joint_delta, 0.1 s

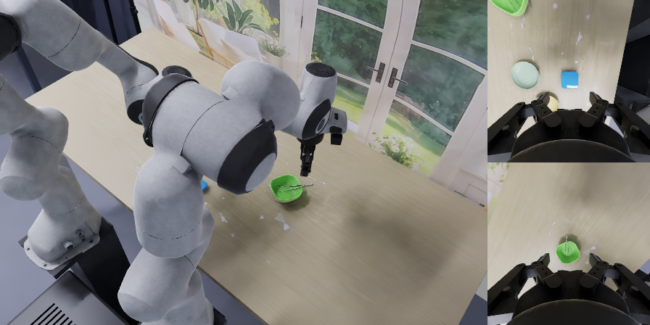R joints -75 8 74 -135 -12 137 21, 502 -230 176, 0 1 -100, -85 -52 0, 85. L joints -52 -14 28 -162 13 149 9, 326 59 129, 0 0 -100, -100 0 0, 85. Camera -221 -588 1122, 50 40 -77, 62 -78 0

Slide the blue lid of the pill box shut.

L501502500500501501500501
